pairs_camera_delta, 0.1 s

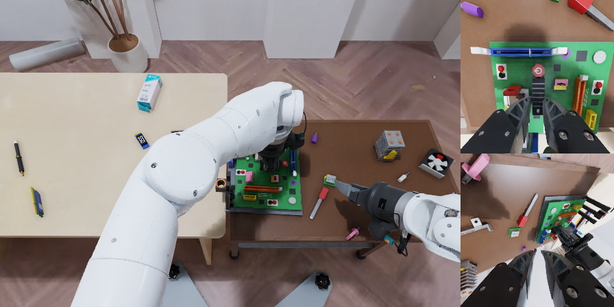R 278 77 747, -44 -18 88, -87 -14 -47, 17. L 101 28 878, 1 51 86, -6 86 -51, 18. Camera 814, 0 -51 -86

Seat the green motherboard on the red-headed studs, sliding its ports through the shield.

R: position x=+0 y=+0 z=+0 rotation rx=+0.1 ry=+0.1 rz=+0.0 grip=-1 | L: position x=-3 y=+0 z=+0 rotation rx=-0.1 ry=-0.1 rz=+0.0 grip=-18
